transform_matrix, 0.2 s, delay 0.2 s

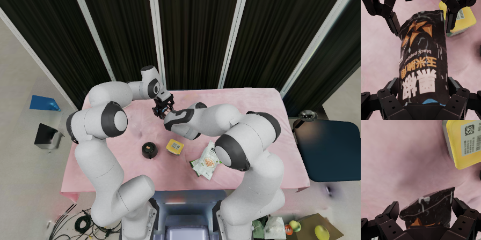R 476 62 110, 25 37 -89, -70 71 10, 85. L 546 132 122, -24 -26 -94, -71 71 -1, 77. Camera -148 16 1190, 52 2 -85, 3 -100 -1
right matrix: -0.668 -0.701 0.250 0.476 -0.603 0.707 0.370 0.062 -0.436 0.096 -0.895 0.110; gripper: 0.085
left matrix: -0.666 -0.707 -0.238 0.546 -0.658 0.707 -0.258 0.132 0.351 -0.015 -0.936 0.122; gripper: 0.077

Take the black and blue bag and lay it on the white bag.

right matrix: -0.673 -0.703 0.228 0.497 -0.611 0.703 0.363 0.082 -0.416 0.105 -0.903 0.114
